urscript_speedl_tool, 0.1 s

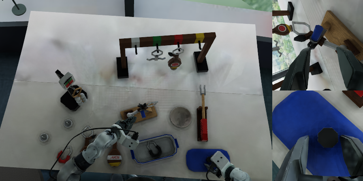R 326 1108 111, -45 76 47, 72 0 70, 45. L -5 1012 260, 60 58 55, -39 82 -43, 36. Camera 1132, 1 93 37, 100 -1 0

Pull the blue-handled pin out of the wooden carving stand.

speedl(in_tool([0.000, 0.000, 0.000, 0.00, 0.00, 0.00]), a=5) # right
rq_move(116) # right
speedl(in_tool([0.006, -0.011, 0.014, -0.02, -0.05, 0.25]), a=5) # left
rq_move(146) # left
